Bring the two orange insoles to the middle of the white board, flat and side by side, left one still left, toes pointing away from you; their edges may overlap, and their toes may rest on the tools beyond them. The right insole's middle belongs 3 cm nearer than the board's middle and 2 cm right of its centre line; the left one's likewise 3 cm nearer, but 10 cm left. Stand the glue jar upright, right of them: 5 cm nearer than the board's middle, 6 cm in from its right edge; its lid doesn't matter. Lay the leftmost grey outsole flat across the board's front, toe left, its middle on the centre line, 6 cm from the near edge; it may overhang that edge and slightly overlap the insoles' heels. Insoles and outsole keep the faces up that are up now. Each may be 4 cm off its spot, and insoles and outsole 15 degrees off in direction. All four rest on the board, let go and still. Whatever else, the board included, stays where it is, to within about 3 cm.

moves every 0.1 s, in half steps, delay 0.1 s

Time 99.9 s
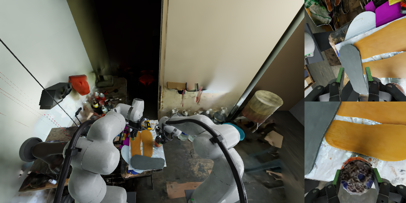C545 R514774390451586485470500595059e575638320 L464743379484592463527540588040e443631300

R498508508
R502504504
R505504496
R504504493
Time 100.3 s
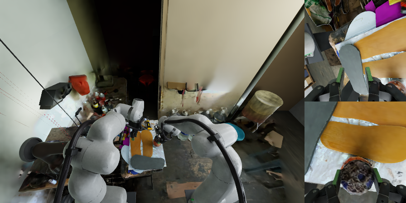C545 R512775392450585485471499596059e574639321 L464743379484592463527540588040e443631300

R504504493
R504504493
R504504493
R504504493
R504504493
R504504493
R504504493
R504504493
R502502497500500500526 L502498501500500500540
R500500500500500500526 L502498501500500500540
R500500500500500500526 L502498501500500500540
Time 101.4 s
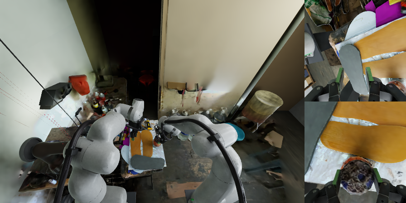C545 R512775391450585485471499596063e574639322 L464743379484592463527540588048e443631300

R499500502500500500519 L502498501500500500532
R496488507502500501506 L502498501500500500520
R494476510 L502498501500500500509
R495452509
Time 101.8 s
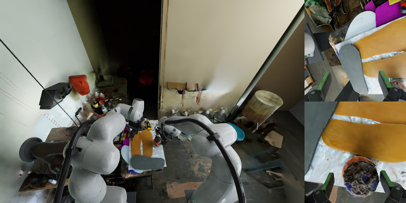C545 R513777390450585484470500595085e574639322 L464743379484592463527540588086e443631300

R497430510
R511406504
R529388499
R534402494
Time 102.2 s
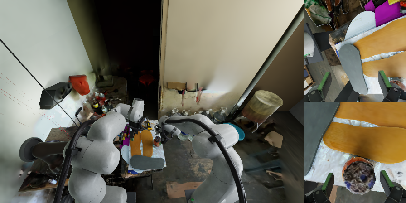C545 R513772391449585485470499595085e575638319 L465743379484592463527540588085e443631300

R551408484
R565414476499504495500
R575418472499504495500
R576418473499504495500
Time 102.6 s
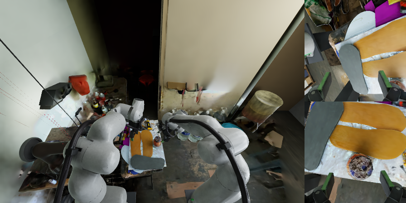C545 R518761390448584485469498595085e579633311 L465743379484592463527540588085e443631300

R570424477500504496500
R562432479500502496500
R551442481501502494500
R544452485500502493500
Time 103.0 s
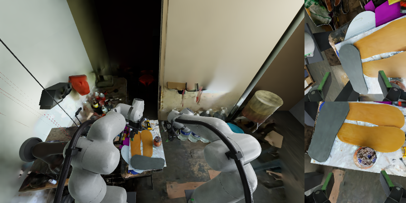C545 R527753388448584485470498595085e583630303 L465743379484592463527540588085e443631300

R536460487500502493500
R532464489500504493500
R531466491500504493500
R530466492499504495500
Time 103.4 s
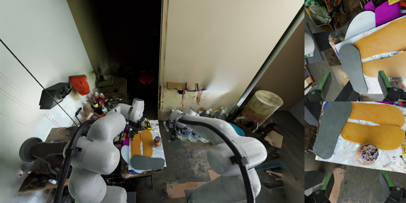C545 R530750386448584485469498595085e584629300 L465743379484592463527540588085e443631300

R530464492499502495500
R532462493501502494500
R529466494501502494500
R525470494501504494500
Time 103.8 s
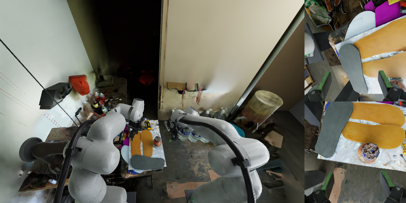C545 R532748386448584485470499595085e585629298 L465743379484592463527540588085e443631300

R520474493501502494500
R519476495500502493500
R516478496500502493500
R518478497500502493500
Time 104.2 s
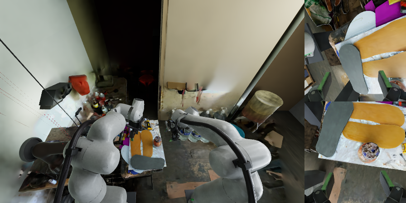C545 R533748385448584485469499595085e586628297 L465743379484592463527540588085e443631300

R513478498
R507482500
R501490498
hold
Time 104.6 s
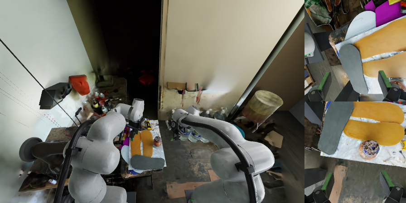C545 R535745385450585485470499596085e586628294 L465743379484592463527540588085e443631300

R499506497
R500508500
R501506503
R500504504
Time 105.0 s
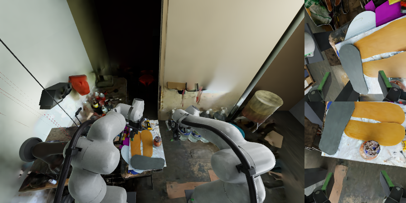C545 R535744384450586485470500596085e586628294 L465743379484592463527540588085e443631300

R499504506
R499504506
R499504506
R499504506
R499504506
R499504506
R499504506
R499502506
R499502506
R497500505
R498498503
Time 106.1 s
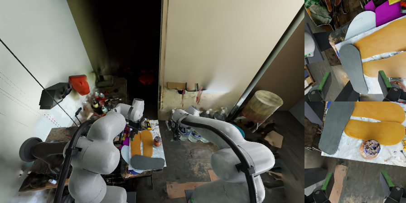C545 R535745385451586485471500596085e586628294 L465743379484592463527540588085e443631301

hold
hold
hold
hold
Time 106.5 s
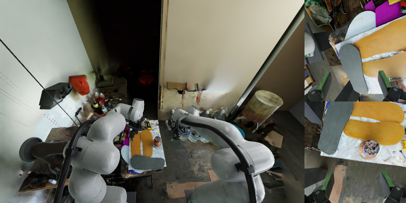C545 R535745385450586485471500596085e586628294 L465743379484592463527540588085e443631301

hold
L506504494499504497460
L512510488499508497460
L529520471501520494460
L543530456502530489460
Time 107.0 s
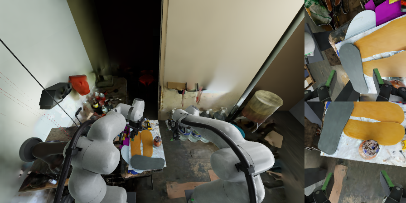C545 R535745385450586485471499596085e586628294 L466743379484591463528540587061e444631300

L554542441504538486460
L556546433506542482460
L543536440508536486472
L538532436508538486487
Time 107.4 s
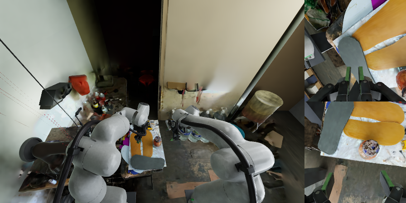C545 R535745385450586485470499596085e586628294 L475749372484592463544540580008e445631300

L539528435511540486500
L530522441511536486500
L532524438511536486500
L536526435512538484500
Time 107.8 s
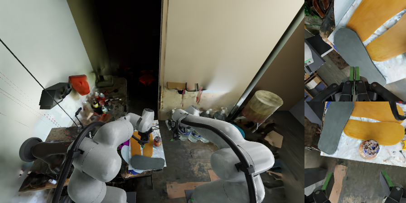C545 R535745385450586485470499596085e586628294 L483755365484593467560536571000e447630297

L528524445511534486500
L531526440511536486500
L535528437509540485500
L528524445511536486500
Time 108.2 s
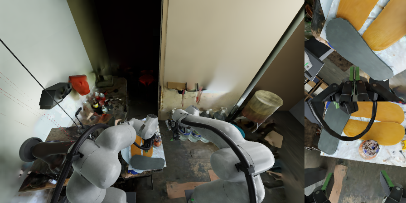C545 R535745385450586485470499596085e586628294 L491759357485594470573531561000e448629293

L532526442511538486500
L533528441512540484500
L526522448511534486500
L528526445511536486500
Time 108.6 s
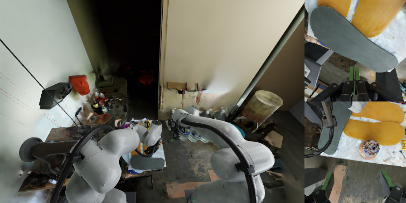C545 R535745385450586485470499595085e586628294 L499765349487596473585525547000e450629291

L532526442512538484500
L527522451511534486500
L529526447511536486500
L533530445511540486500
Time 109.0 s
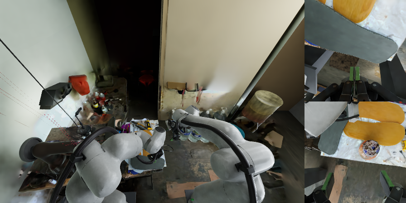C545 R535745385450586485470499595085e586628294 L507769342489597477593518533000e451629290

L528526454509536485500
L533534450509536485500
L537542450508538484500
L525536462507530488500
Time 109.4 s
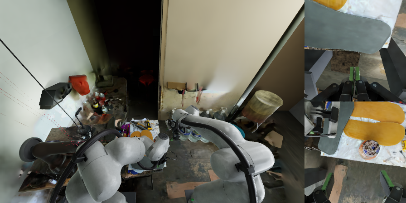C545 R535745385450586485470499595085e586628294 L514773334492598481598511517000e453629289

L518546469504524489500
L513554478503522490500
L505546487504516493500
L499550495505512496500
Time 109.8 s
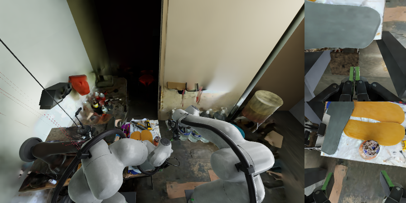C545 R535745385450586485470499595085e586628294 L519778329495598482600507506000e455630291

L493550500507510497500
L491548504507508497500
L488536504505506499500
L486534508505504499500
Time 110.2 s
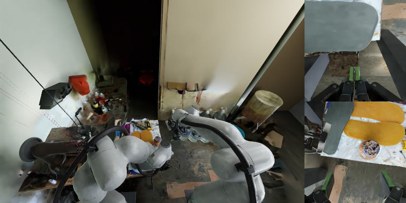C545 R535745385450586485470499595085e586628294 L520784328496598482600505503000e458632297

L487530511507504500500
L487528513507504500500
L488528512507504500500
L490524508507502500500
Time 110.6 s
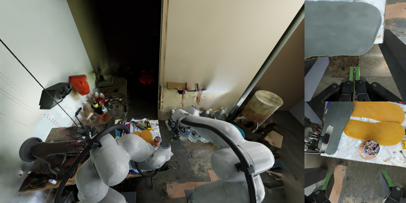C545 R535745385450586485470499595085e586628294 L519787328495598481600505503000e459633300

L492524509507502500500
L493524508507504500500
L495518509507504500500
L496514507505504499500
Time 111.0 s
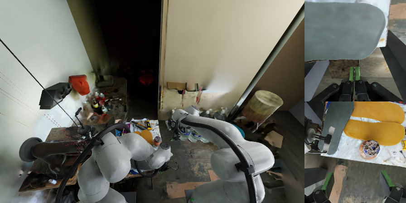C545 R535745385450586485470500595085e586628294 L519790328495598482600506503000e460634303

L496510507507504497500
L495508509507504497500
L495506509507504497500
L493506508505504499500
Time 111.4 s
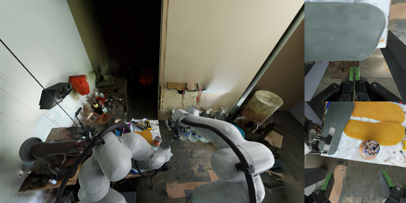C545 R535745385450586485470500595085e586628294 L519790328495598482600505503000e460635304

L492506505505504499500
L492506502
L492504498
L493500496
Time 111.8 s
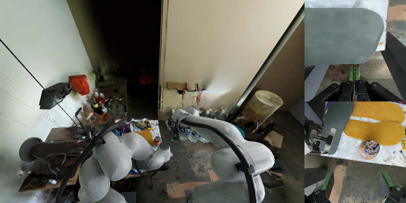C545 R535745385450586485470500595085e586628294 L519791330496599484600504501000e460635304

L497498498
hold
L499496502
L499496502
L499496502
L499496502
L499496502
L499496502
L499496502
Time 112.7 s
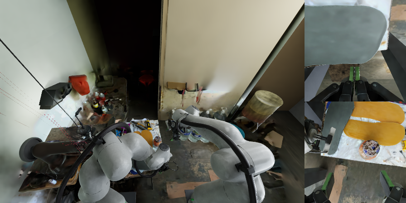C545 R535745385450586485470499595085e586628294 L518792329496599484600504501000e460635304

L499496502
L499496502
L499496502
L499496502
L499496502
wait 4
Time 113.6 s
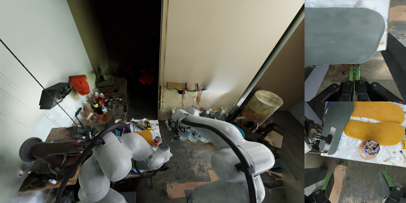C545 R535745385450586485470499595085e586628294 L518791330496599485600504501000e460635303

L498500496
L496500502
L498500508
L497498517
L496498526
L499498525
L501498526
L504498528
L504498524
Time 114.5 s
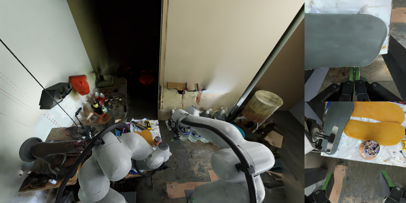C545 R535745385450586485470499595085e586628294 L517791332496599485600504502000e460635304

L503500525
L503500525
L503502525
L503502525
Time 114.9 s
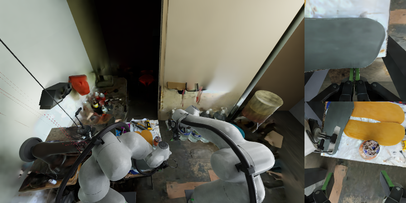C545 R535745385450586485470499596085e586628294 L518790334496599486600504503000e460635304

L502504524
L502506520
L502506515495504501500
L503508514495504501500
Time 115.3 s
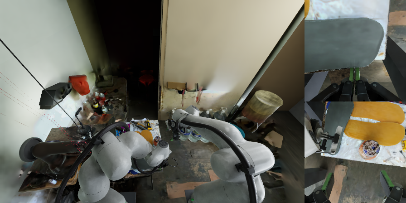C545 R535745385450586485470499596085e586628294 L518790336496599487600504503000e459635304

L504508512495504501500
L504508512
L504508509
L506510506
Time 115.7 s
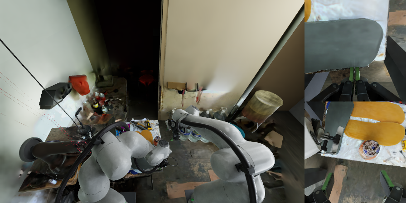C545 R535745385450586485470499596085e586628294 L517789337495599486600505502000e459635304

L505512503
L506512501
L504512500
L504512500
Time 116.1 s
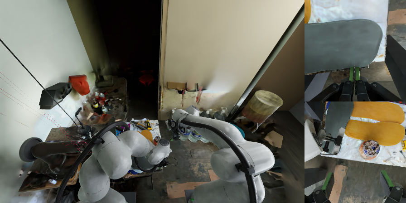C545 R535745385450586485470499596085e586628294 L517789337494599485600506501000e459635305

L504512500
L504512500
L501496498
L500482496
L500464496
L500448493
L500442488
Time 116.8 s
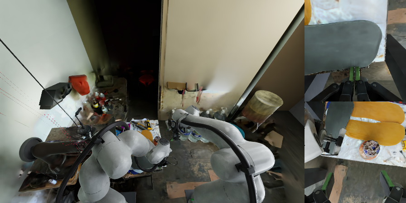C545 R535745385450586485470499596085e586628294 L517789338494599484600506500000e459635305

L500438484
L499448483
L497460482
L497472482
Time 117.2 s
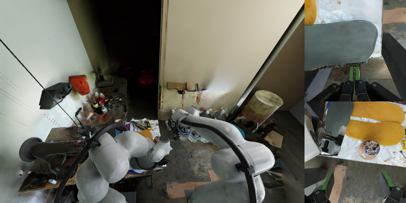C545 R535745385450586485470499596085e586628294 L518784339494598484600506500000e457633301

L495480481
L495482481
L496482479
L494482483
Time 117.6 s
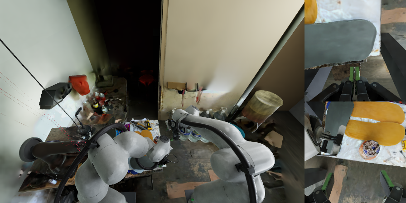C545 R535745385450586485470499596085e586628294 L518783338495598483600505501000e457633300

L491486488
L490490494
L494494499
hold
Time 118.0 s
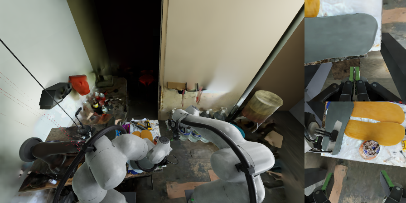C545 R535745385450586485470499596085e586628294 L517780336495599484600505501000e456632296

L503502502
L506504501
L506506501
L506506501
L506506501
L506506501
L506506501
L506506501
L506506501
L506504501
L506504501
